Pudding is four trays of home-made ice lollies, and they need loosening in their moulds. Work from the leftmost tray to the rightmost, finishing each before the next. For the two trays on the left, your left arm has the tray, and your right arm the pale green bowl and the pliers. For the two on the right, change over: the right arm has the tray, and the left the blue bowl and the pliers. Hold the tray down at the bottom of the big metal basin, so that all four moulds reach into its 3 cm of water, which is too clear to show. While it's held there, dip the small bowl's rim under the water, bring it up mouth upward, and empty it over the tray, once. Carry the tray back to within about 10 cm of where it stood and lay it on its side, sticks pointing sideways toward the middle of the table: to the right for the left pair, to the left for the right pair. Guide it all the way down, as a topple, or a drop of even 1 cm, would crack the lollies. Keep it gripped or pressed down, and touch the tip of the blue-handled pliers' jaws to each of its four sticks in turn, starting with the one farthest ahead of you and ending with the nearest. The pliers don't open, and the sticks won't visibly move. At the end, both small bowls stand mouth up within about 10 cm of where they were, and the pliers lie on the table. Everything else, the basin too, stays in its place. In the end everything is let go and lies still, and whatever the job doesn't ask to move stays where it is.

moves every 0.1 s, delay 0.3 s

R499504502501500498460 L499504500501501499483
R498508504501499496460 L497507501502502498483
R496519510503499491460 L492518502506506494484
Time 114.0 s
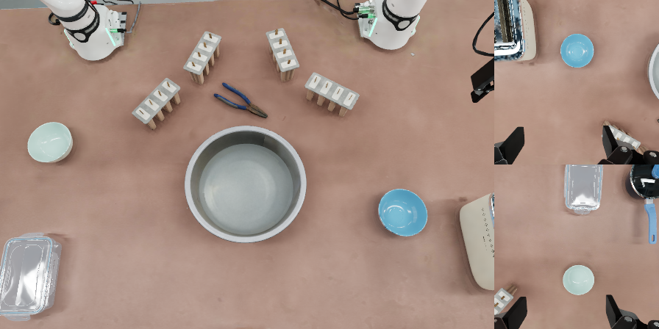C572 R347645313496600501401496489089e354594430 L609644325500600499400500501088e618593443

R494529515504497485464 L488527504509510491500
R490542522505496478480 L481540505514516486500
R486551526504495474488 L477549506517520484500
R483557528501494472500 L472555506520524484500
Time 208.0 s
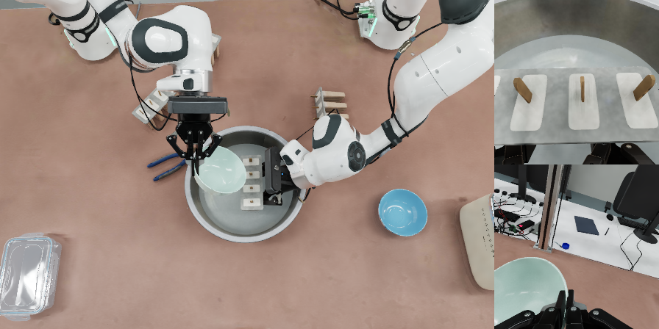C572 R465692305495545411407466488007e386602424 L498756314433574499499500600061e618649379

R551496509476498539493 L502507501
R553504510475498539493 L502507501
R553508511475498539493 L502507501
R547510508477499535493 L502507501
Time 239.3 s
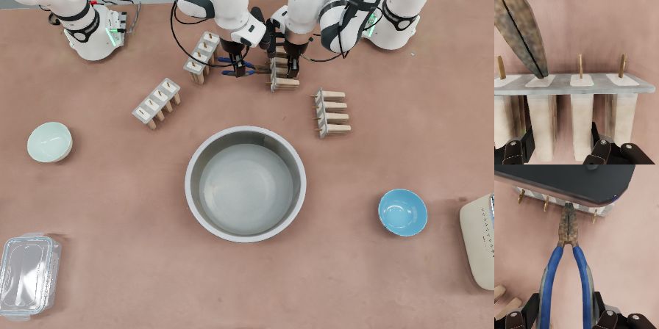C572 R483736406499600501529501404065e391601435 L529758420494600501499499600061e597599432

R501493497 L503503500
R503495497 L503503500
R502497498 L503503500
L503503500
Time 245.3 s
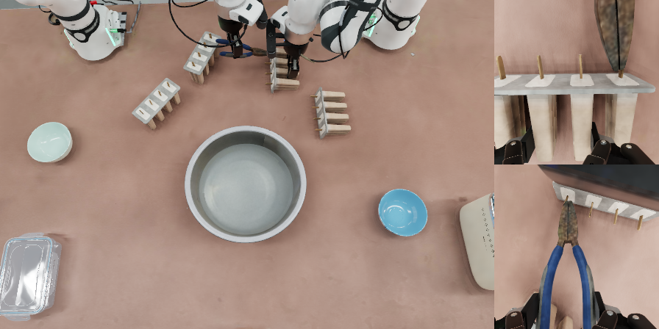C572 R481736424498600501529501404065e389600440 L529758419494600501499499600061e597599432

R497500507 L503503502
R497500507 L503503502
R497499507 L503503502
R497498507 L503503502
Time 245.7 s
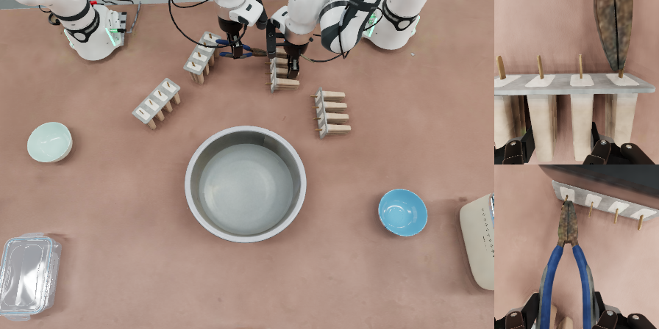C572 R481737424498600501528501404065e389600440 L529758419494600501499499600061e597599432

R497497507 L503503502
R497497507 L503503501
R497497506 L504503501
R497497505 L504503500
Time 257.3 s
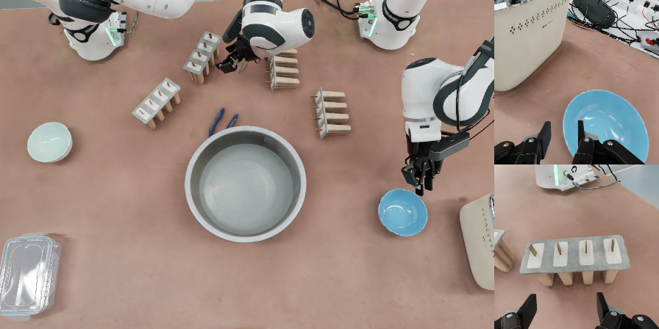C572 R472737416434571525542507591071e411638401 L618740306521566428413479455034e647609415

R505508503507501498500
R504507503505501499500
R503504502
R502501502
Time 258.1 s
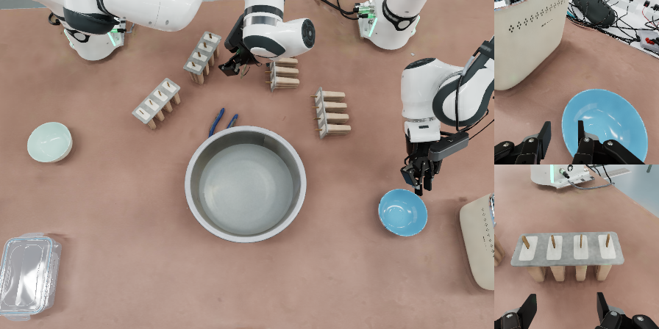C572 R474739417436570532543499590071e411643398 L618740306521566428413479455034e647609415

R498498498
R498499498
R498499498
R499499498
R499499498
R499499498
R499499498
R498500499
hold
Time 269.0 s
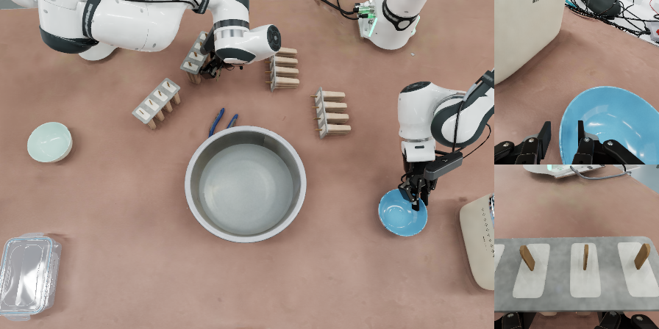C572 R453757425435571529540500592065e400645387 L620753298522566428413479455034e658624405

R500500500500500500460
hold
hold
hold
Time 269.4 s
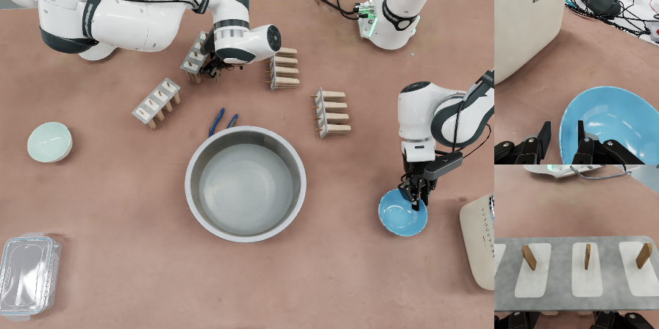C572 R454757425435571529540500592061e400645387 L620753298522566428413479455034e658624405

hold
L500501500501500500465
L500501500501500500465
L500500500500500500466
L501500499500499500485
L501501500500499500492
L501501500501499500493
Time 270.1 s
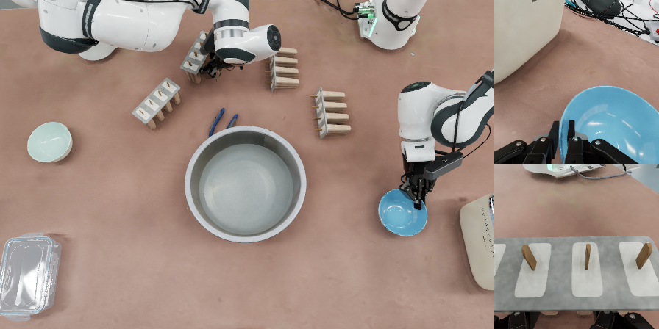C572 R454757425435571529540500592061e400645387 L620753298521566428413479455007e658624405

L501501500501499500493
hold
hold
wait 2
R500498500
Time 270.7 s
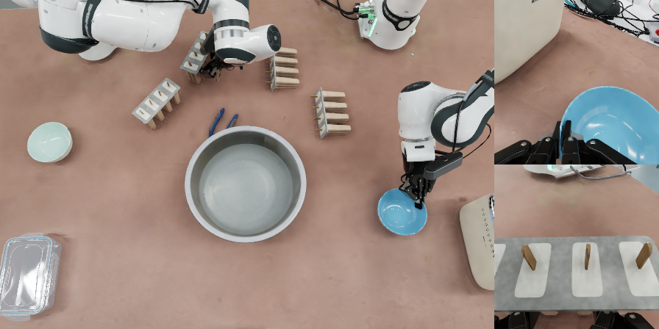C572 R454757425435571529540500592061e400645387 L620753298521566428413479455007e658624405

R500496500
R500487500 L501499499
R500478500 L501498499
R499459500 L500490499
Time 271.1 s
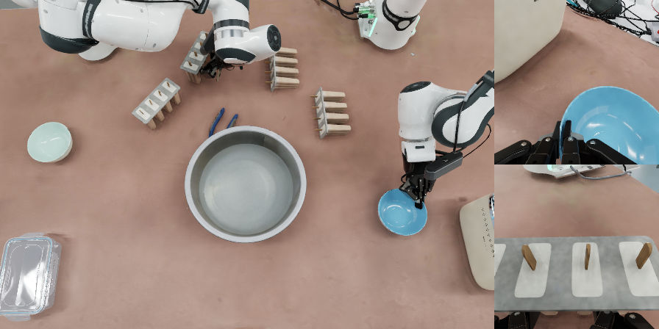C572 R454757425435571529540500592061e400645387 L620753298522566428414478454007e658624405

R498441500 L500481499
R498423498500503502490 L497466498499504497493
R498412496499507503490 L494453497498507496493
R503412488497516503490 L484443494497514493493
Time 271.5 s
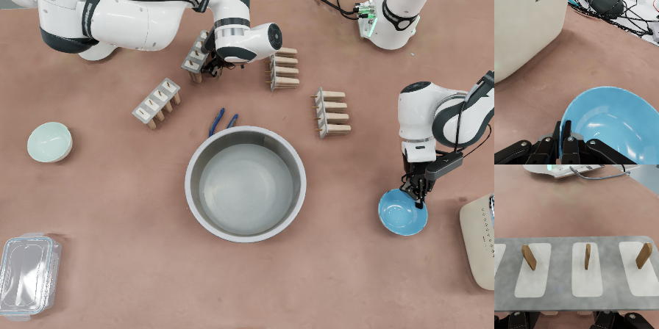C572 R455755425436571529540499592061e399643387 L620753298522567429415478453007e657623405

R509416482495524504490 L477439494496520489493
R515426469493535504490 L464440493497526485493
R520435458492543504490 L453443492497531482493
R520447444490548503490 L442447490499531481493
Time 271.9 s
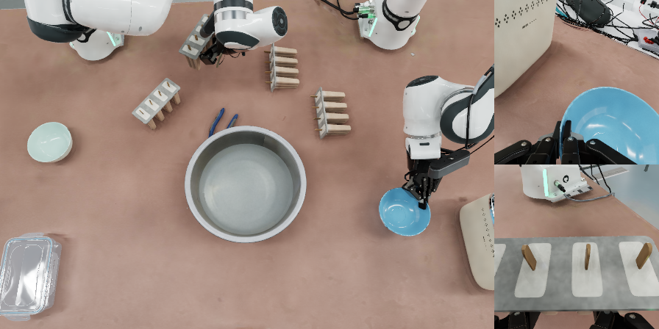C572 R459732423439571535551502586061e394635388 L616739295517565426409481463007e653617410

R518457434489551502490 L434450487500530482493
R516469426489552500490 L426454487502525484493
R513476421489553499490 L422459489504521485493
R509482419490553498490 L422466495505517486493
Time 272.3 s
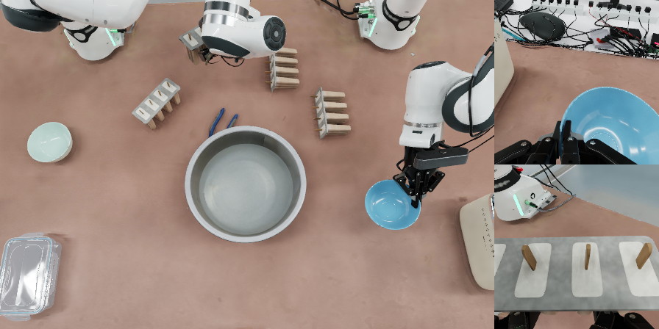C572 R467718408457574552584511553061e386628388 L601725293505564423400498492007e645610413

R505485418491553497490 L422472500505514487493
R502489418493553497490 L423478507503511488493
R499493419495553496490 L425482512501509487493
R498500421498552496490 L426487518498507486493
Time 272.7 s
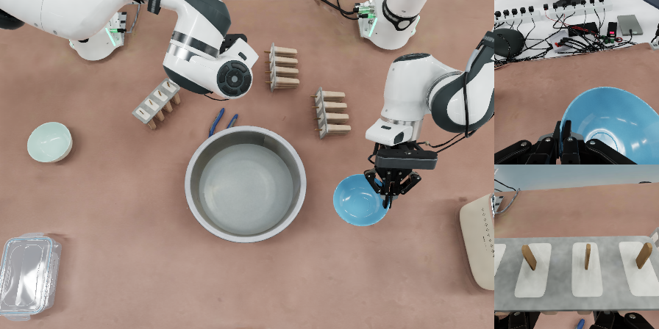C572 R473715382491581558599511500061e375625387 L575714291499569428401510511007e634607413

R497505422499552495490 L426489523496506486493
R500512425501552495490 L431492527494506486493
R502517427502551494490 L435494529493505487493
R508524432502549494490 L447497525493504488493
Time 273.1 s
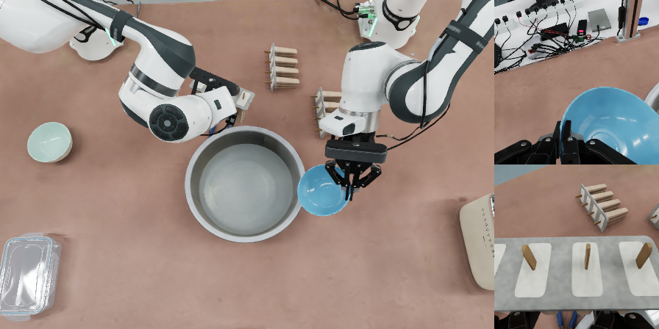C572 R475716357521583552589506454061e366623386 L555711296501570429404520519007e625606412

R513529435503547493490 L456498520493503491493
R520535442503543492490 L469500511495502494493
R524539447503539491490 L478501504496501497493e488507492
R524540459502531492490 L487502496e494507491
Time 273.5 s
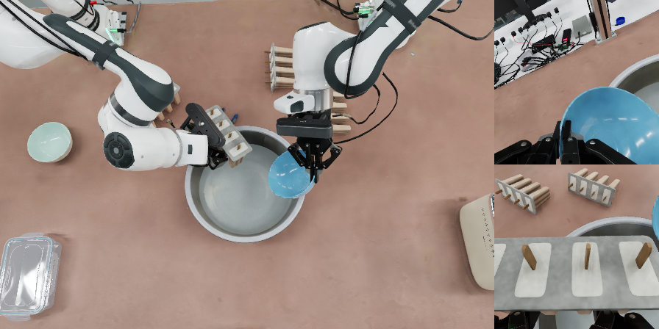C572 R477724333548581532554501416061e362625384 L535709306507565424409536522007e616606412

R522539468502525493490 L492502492
R516535478502516494490 L495502490
R511530483502511495490 L496502490
R506523486502507496490 L495502491
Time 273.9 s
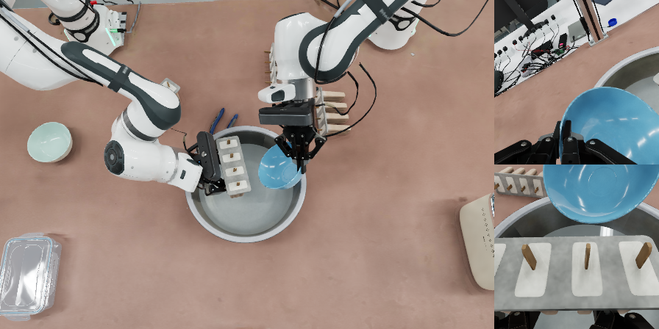C572 R482738318562578512520499402061e363633379 L529709311509562422412541523007e611606412

R504519488501505497490 L495502492
R503513489500504497490 L495502494
R504508490499503497490 L496501497
R504505491499502497490 L498500499
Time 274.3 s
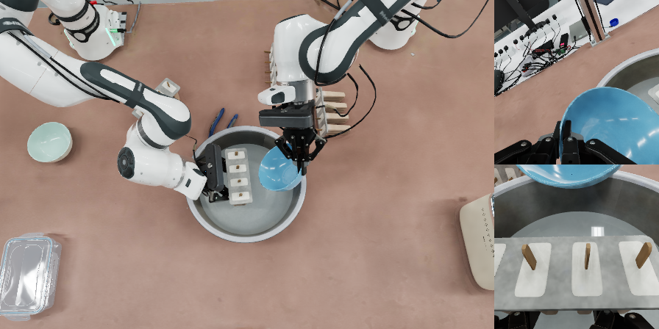C572 R485751316564576508511501401061e366641375 L529709310510562422411541522007e611607411

R504503492498501498490
R503502493 L501497500
R502503494 L501497500
R501504494 L501498501
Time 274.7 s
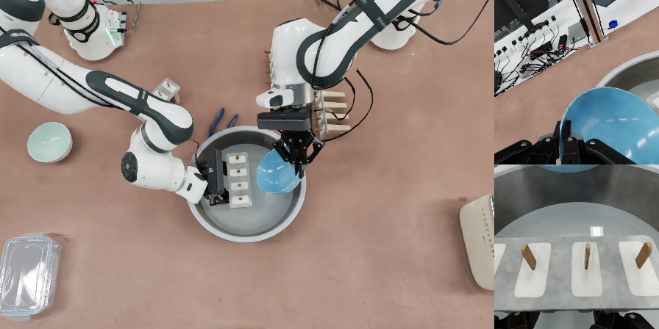C572 R485756315565576507509501400061e367645373 L528710308509562422411540522007e611608409

R500504495 L501498501
R499504495 L501498501
R499504495 L501498501
R499504495 L501498501
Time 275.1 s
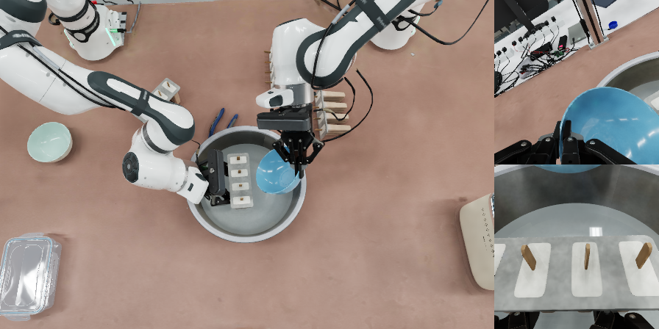C572 R486756315565576506509500400061e368646373 L528710308509561422411540522007e611608409

R499504495 L501498501
R499504496 L501498501
R499503497 L502498501
R499503497 L502498501
R499503498 L502498501
R499503498 L502498501
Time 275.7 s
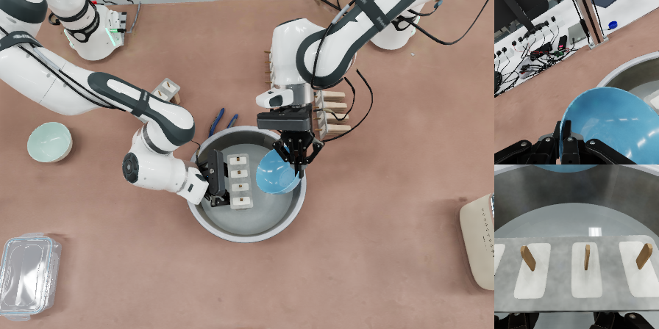C572 R486756314566575506509500400061e368646373 L528710308509561422411540522007e611608409

R499503499 L502499501
R499503499 L501500501
R499503499 L501501502
R499503499 L501502502
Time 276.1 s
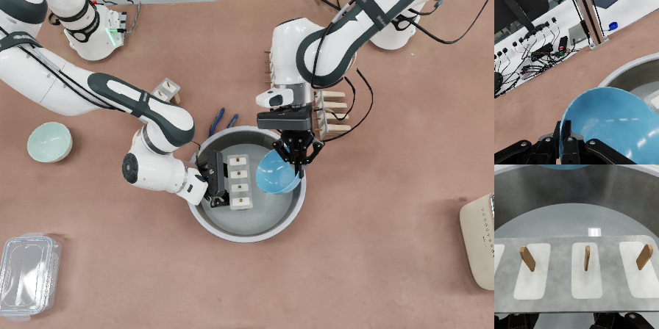C572 R486757314566575506509500400061e368646373 L528709308509561421411541522007e611608409

R499503499 L501502502
R499503499 L501502502
R499503499
R499503499
R499503499
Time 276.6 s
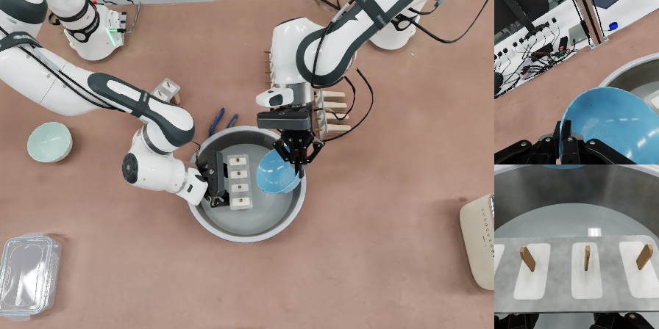C572 R486757314566575506509500400061e368646373 L528709308509561421411541522007e611608409

R499503499
R499503499 L500503500500500498493
R499503499 L498506500500500496493
R499503499 L495516500499501491493
R499503499 L490525500499502487493
R499503499 L485538501499502484493
R499503499 L480549500499502483493
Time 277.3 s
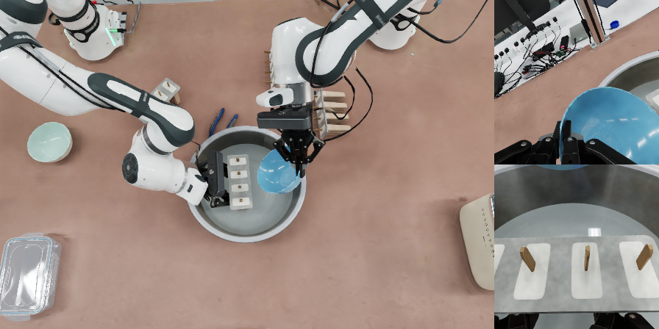C572 R486757314566575506509500400061e368646373 L528709309510560421412543521006e610608409

R499503499 L477555499500502486493
R499503499 L476558498501502488493
R499503499 L479554497502501491493
R499503499 L482549496502500493493
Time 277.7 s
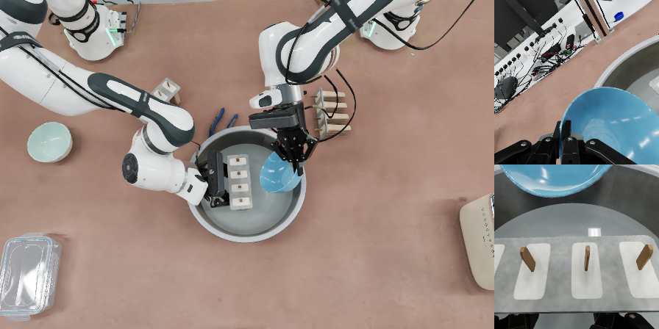C572 R486757314566575505509500400061e368646373 L527715311519554418419556518006e605612406

R499503499 L485539495502500495493
R499503499 L487531495501500497493
R499503499 L491523495502500500493
R499503499 L494517494503499503493
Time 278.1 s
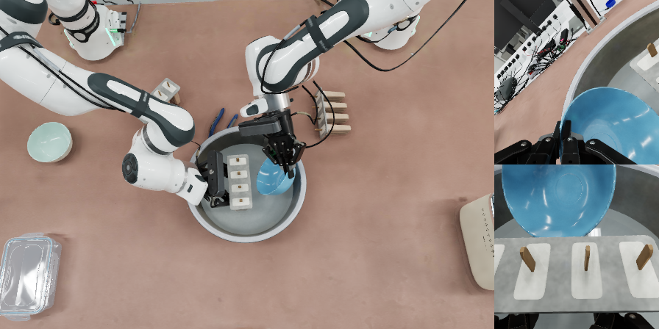C572 R486757314566575505509500400061e368646373 L523728313523552418424563518006e598620399

R499503499 L499510493505499507493
R499503499 L502506492506499511493
R499503499 L507495491507499513493
R499503499 L512483491506499513493
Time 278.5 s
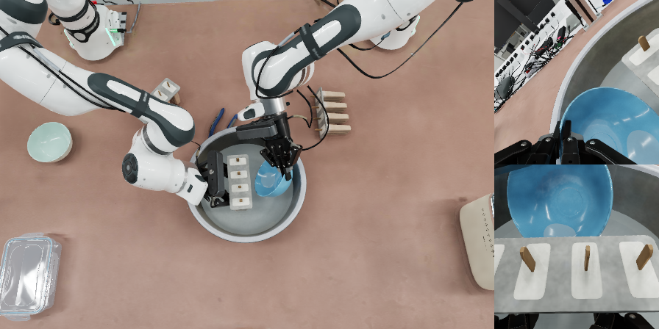C572 R486757313566575505509500400061e368646373 L522731312523552418423562518006e597622397

R499503500 L515473492505500513493
R499503499 L517468494504500514493
R499503499 L516471494505500519493e529471522
R499503500 L514476492506500523493e529475520
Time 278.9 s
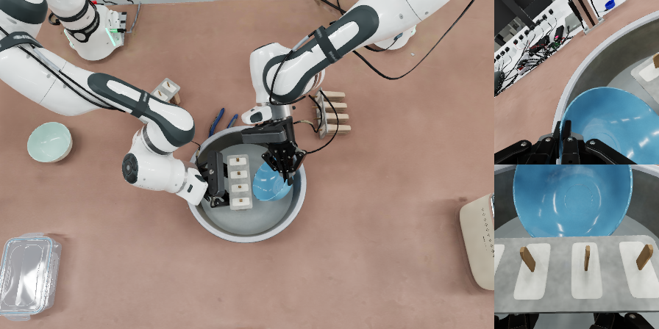C572 R486757313566575505509500400061e368646373 L523728308517557420416552519006e602620397

R499503500 L510482490508499529493
R499503500 L507486488510499533493
R499503500 L501488489511499533493
R499503500 L496488489510500532493
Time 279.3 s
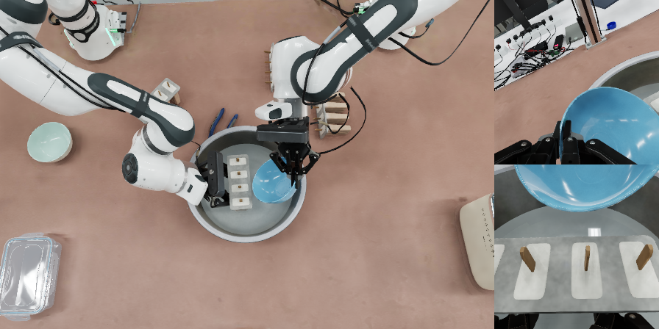C572 R486757313566575505509500400061e368646373 L527717303502561421407529520006e612613403

R499503500 L490483492506500522493
R499503500 L485478494502501514493
R499503500 L477467497493502499493
R499503500 L473457501487503488493
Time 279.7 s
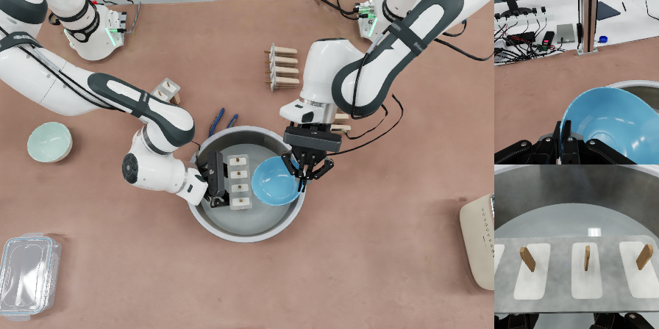C572 R486757313566575505509500400061e368646373 L529713300483566427402497520006e619610405

R499503500 L472447504479503476493
R499503500 L470439507475503468493
R499503500 L469438511473503464493
R499503500 L469442513472503463493
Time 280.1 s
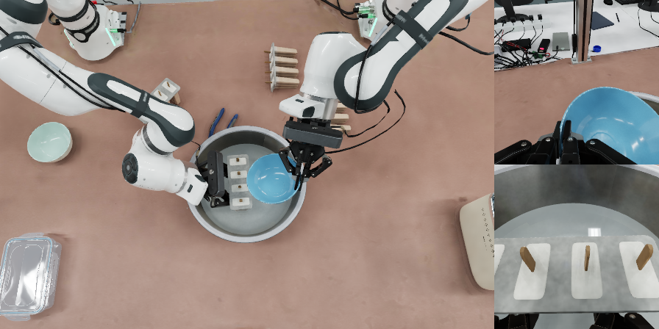C572 R486757313566575505509500400061e368646373 L525706300484562423402502522006e618609407

R499503500 L469453515472503463493
R499503500 L469464514472503464493
R499503500 L467479515471502464493
R499503500 L465492516471502465493
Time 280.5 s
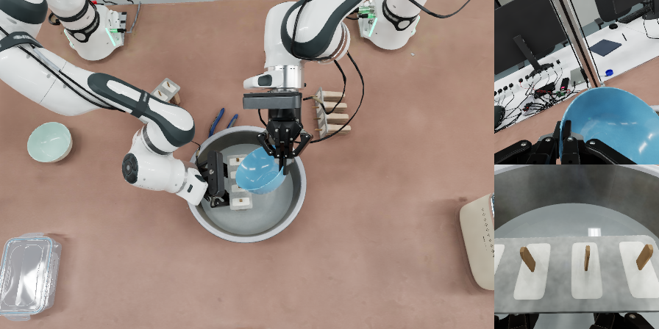C572 R486757313566575505509500400061e368646373 L515688305501540408411542517006e607605414

R499503500 L463505518471502465493
R499503500 L463515518472501465493
R499503500 L467520514475500468493
R499503500 L471521511478499471493
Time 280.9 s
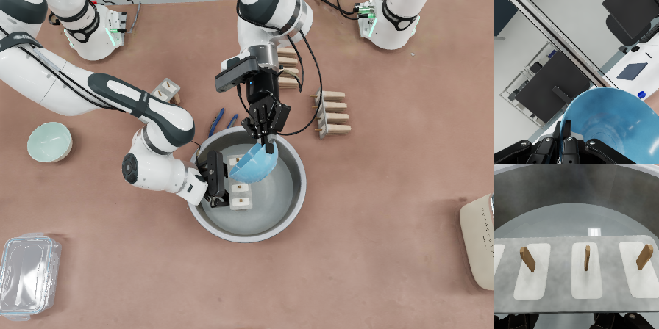C572 R486757313566575505509500400061e368646373 L505674312507504400432573498006e595608415

R499503500 L478519504484498478493
R499503500 L484515499489497483493
R499503500 L489513495495497489493
R499503500 L491511493498497492493
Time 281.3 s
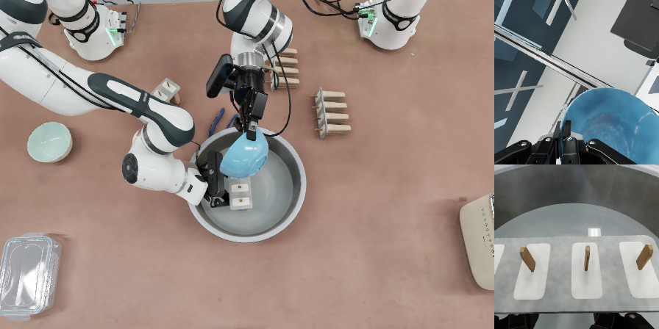C572 R486757313566575505509500400061e368646373 L496675319502475403455586477006e584616411

R499503500 L493511492500497494493
R499503500 L493512493500497494493
R499503500 L494513493500497495493
R499503500 L494514494501498495493
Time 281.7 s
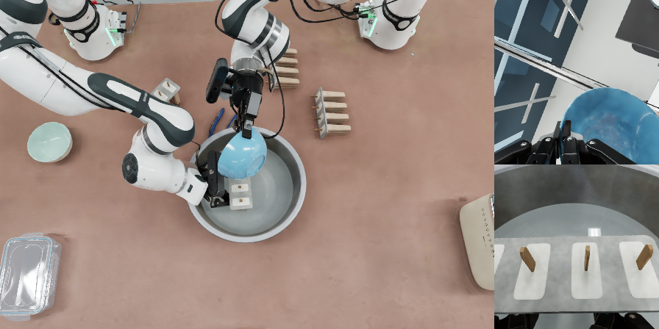C572 R486757313566575505509500400061e368647373 L495675320500468405462588470006e581619410

R499503500 L495514495501498496493
R499503500 L496512496501498497493
R499503500 L497507497
R499503500 L498502499
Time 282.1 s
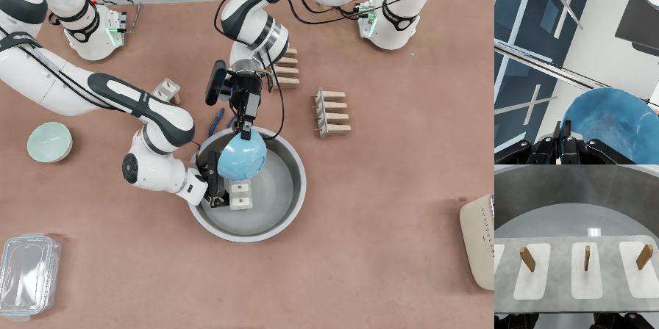C572 R486757313566575505509500400061e368647373 L494676319500468405465589470006e580620409

R499503500 L500498500
R499503500 L501496501
R499503500 L501496501
R499503500 L501497502
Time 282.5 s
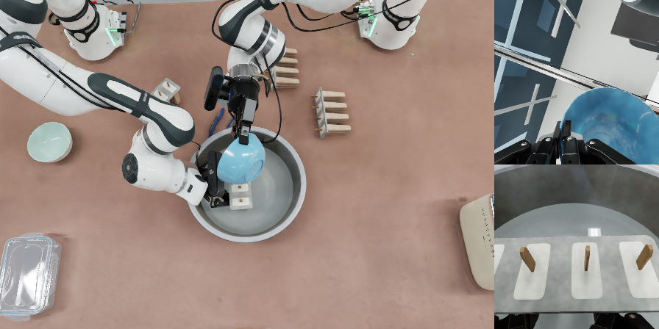C572 R486757313566575505509500400061e368647373 L493680318501468405468590470006e579623407

R499503500 L501497502
R499503500 L501497502
R499503500 L501497502
R499503500 L502497501
R499503500 L502498501
R499503500 L502499501
R499503500 L502501501
R499503500 L502502502
